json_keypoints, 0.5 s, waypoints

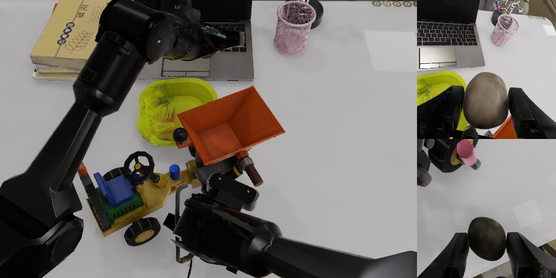R 246 -56 57, 23 -10 -97, -46 -89 -2, 38. L 519 -41 247, 63 -38 -68, -27 -92 27, 44. Camera 6 -37 726, 56 -1 -83, -1 -100 0
{"right": {"points": [219.3, -43.6, 173.6, 259.9, -30.1, 57.8, 233.0, -81.4, 56.9]}, "left": {"points": [443.6, 5.0, 327.8, 510.4, -70.4, 255.1, 527.8, -11.3, 238.0]}}

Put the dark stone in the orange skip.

{"right": {"points": [218.0, -43.5, 173.0, 250.2, -46.4, 57.0, 241.0, -64.1, 56.6]}, "left": {"points": [399.8, -35.6, 327.4, 460.1, -99.0, 244.7, 466.9, -81.3, 238.4]}}
